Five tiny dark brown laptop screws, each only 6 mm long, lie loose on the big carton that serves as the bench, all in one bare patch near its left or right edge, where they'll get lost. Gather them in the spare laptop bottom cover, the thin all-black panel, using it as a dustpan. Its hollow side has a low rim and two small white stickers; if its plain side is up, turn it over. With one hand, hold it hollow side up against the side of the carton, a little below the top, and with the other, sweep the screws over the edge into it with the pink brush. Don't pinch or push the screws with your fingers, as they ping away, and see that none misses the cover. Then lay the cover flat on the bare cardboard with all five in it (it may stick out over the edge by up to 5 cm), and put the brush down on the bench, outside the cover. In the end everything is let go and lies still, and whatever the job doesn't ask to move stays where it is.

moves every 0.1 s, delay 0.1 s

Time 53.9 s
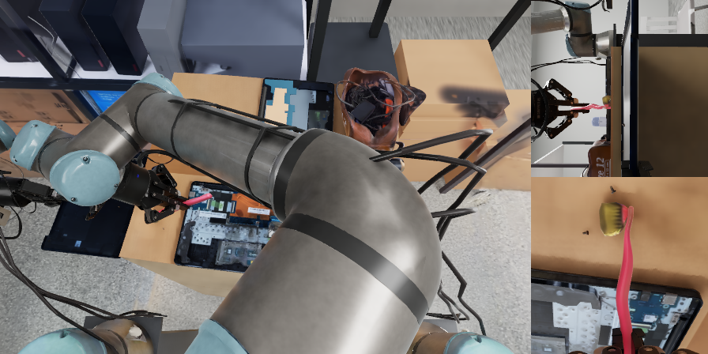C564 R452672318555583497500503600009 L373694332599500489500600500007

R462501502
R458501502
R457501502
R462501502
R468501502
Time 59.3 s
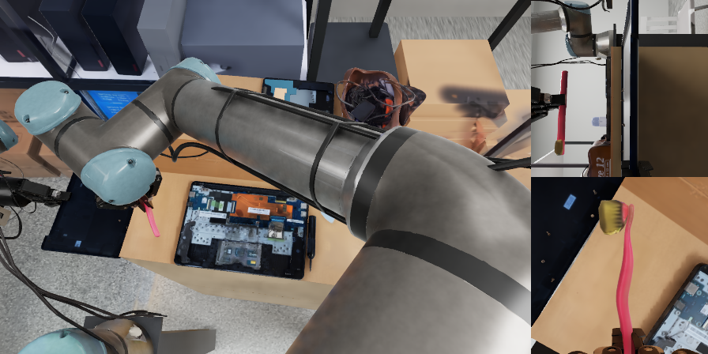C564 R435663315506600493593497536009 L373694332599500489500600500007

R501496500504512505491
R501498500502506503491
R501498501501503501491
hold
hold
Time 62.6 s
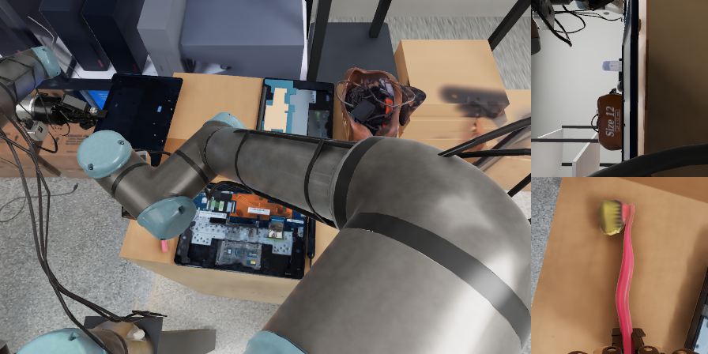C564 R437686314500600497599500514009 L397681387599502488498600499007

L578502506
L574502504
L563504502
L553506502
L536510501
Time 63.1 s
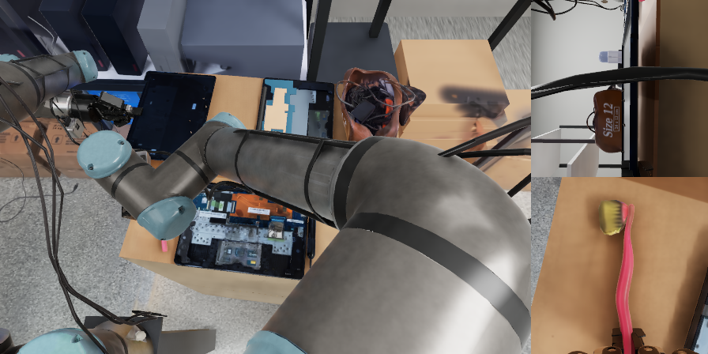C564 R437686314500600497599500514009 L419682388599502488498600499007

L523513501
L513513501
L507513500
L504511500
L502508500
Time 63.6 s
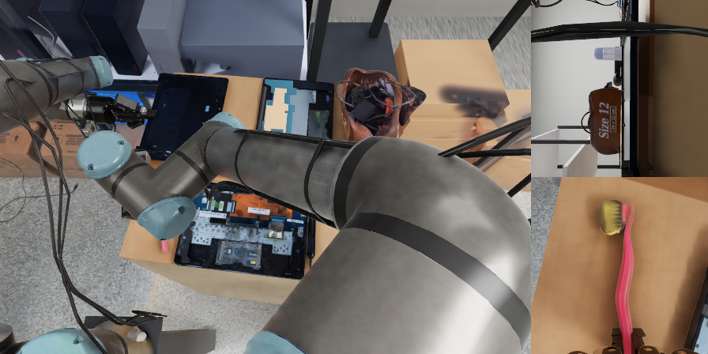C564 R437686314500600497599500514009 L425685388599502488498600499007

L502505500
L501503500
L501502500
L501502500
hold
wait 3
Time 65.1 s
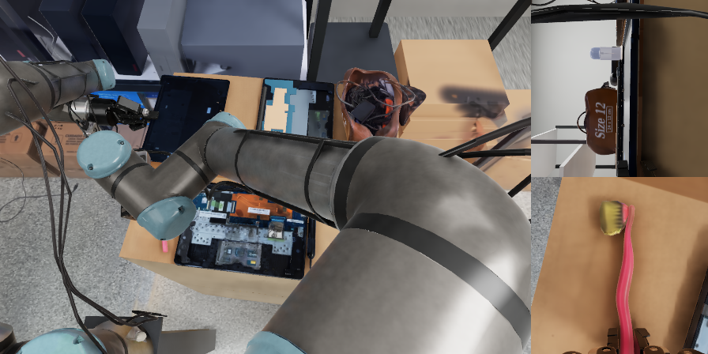C564 R437686314500600497599500514031 L425687388599502488498600499028

L499499500501500500506
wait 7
R501494500 L495500501
R501488500 L491500501
R501471498 L479500503
R501455495 L469500504
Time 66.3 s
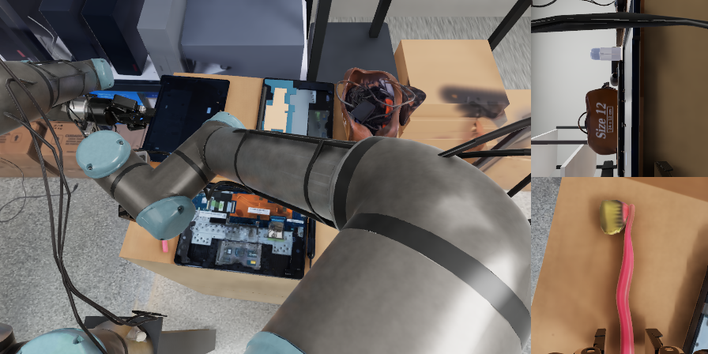C564 R437685313501600496599500514034 L423686388599502489498600500034

R502447482 L460495504
R504443468 L455489505
R506449460 L460480504
R507455454 L467473503
R507467460 L476474502
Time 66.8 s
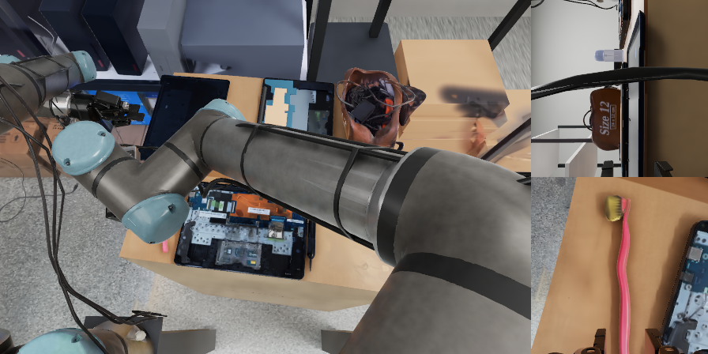C564 R438670306501600497599500514034 L412682390599502489498600500034

R506475467 L484477501
R504484478 L490483502
R503491487 L495489501
R502495493 L497494501
R501497496 L499497501
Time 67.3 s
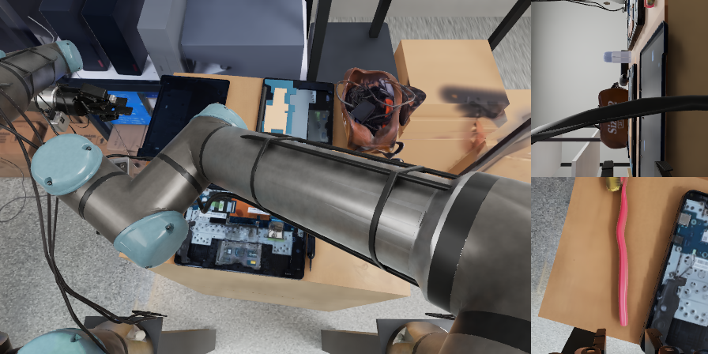C564 R439664298501600497599500514034 L408677390599502489498600500034

R501498498
R501498498
hold
hold
hold
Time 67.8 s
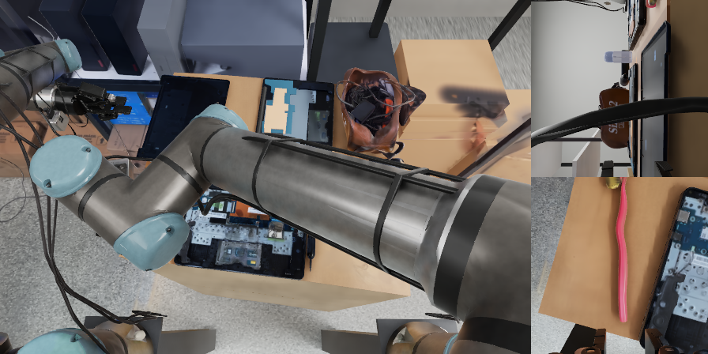C564 R439664298500600497599500514034 L408676390599502489498600500034

hold
hold
hold
hold
hold
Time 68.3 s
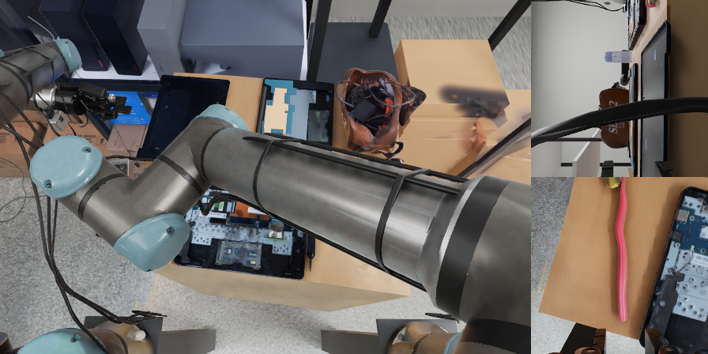C564 R439664298500600497599500514034 L408676390599502489498600500034

hold
hold
hold
hold
hold
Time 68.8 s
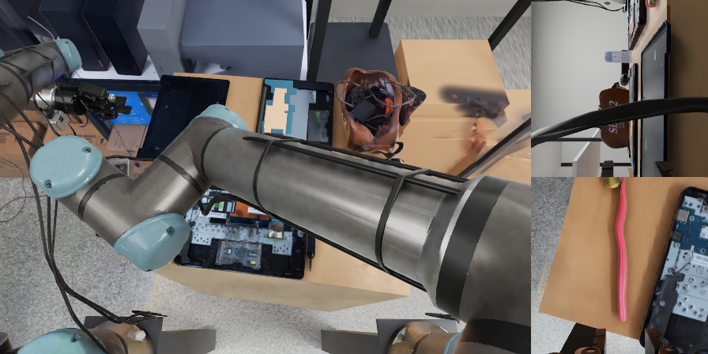C564 R439664298500600497599500514034 L408676390599502489498600500034

hold
hold
hold
hold
hold
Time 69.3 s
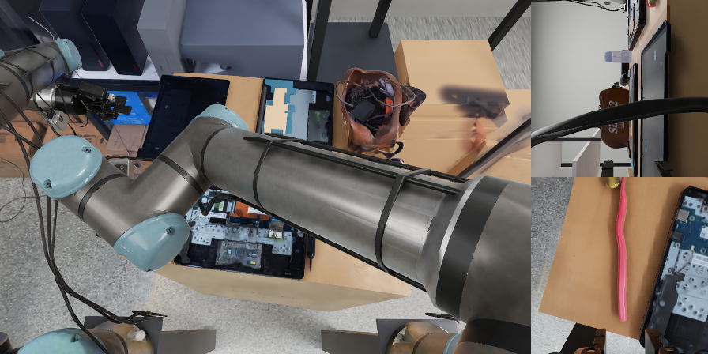C564 R439664298500600497599500514034 L408676390599502488498600500034

done
